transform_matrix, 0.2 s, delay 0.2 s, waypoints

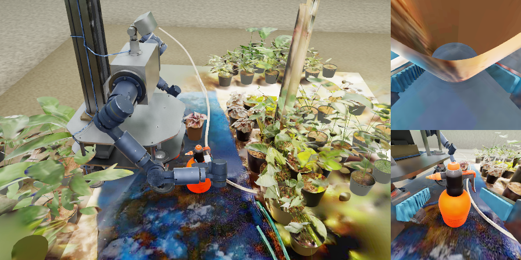R 356 -176 272, -30 89 -34, 95 32 0, 81. L 228 402 39, 59 -54 -60, -67 -74 1, 89. Camera 461 -1558 1410, -9 82 -56, 99 11 0
right matrix: -0.107 0.949 -0.296 0.356 0.326 0.315 0.891 -0.176 0.939 -0.001 -0.343 0.272; gripper: 0.081
left matrix: 0.448 -0.671 0.591 0.228 -0.400 -0.741 -0.539 0.402 0.800 0.005 -0.600 0.039; gripper: 0.089

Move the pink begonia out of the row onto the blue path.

right matrix: -0.106 0.949 -0.298 0.354 0.319 0.316 0.894 -0.172 0.942 0.000 -0.336 0.272; gripper: 0.080
left matrix: 0.447 -0.661 0.603 0.231 -0.383 -0.751 -0.539 0.397 0.808 0.010 -0.589 0.027; gripper: 0.060
